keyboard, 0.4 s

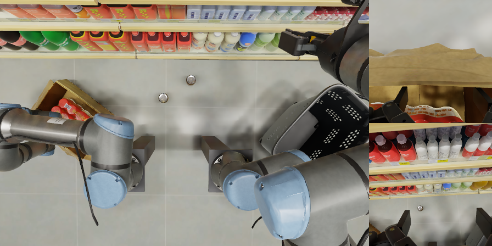R 250 473 142, 1 88 47, 100 0 -3, 88. L -804 1448 -113, -20 94 -27, -81 0 58, 88. Camera 503, 2 100 -6, 100 -2 0

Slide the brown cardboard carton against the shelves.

L> a9 r5 s15 q3
